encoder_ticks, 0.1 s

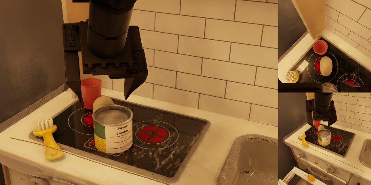R joints 0 95 73 -38 -25 -32, 377 47 73, 45 41 -79, 63 -78 -5, 74. Camera -80 -247 345, 80 40 -44, 45 -90 0
2043,3127,2873,1613,1767,1684,74

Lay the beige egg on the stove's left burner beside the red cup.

2033,3097,2914,1582,1750,1673,74
